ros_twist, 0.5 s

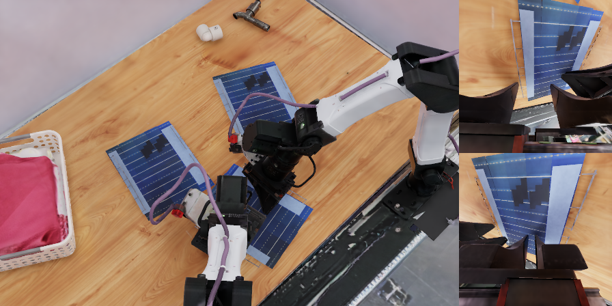R 196 -3 20, 17 41 -90, 21 -90 -37, 16. L 170 95 31, 33 -27 -91, 21 -91 35, 74. Camera -190 460 1186, 39 -36 -85, -68 -74 0

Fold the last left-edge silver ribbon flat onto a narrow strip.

right_twist: {linear: {x: 0.000, y: 0.001, z: 0.003}, angular: {x: 0.00, y: 0.00, z: 0.00}}
right_gripper: {position: 0.015}
left_twist: {linear: {x: 0.001, y: 0.001, z: 0.018}, angular: {x: 0.01, y: -0.01, z: 0.00}}
left_gripper: {position: 0.053}
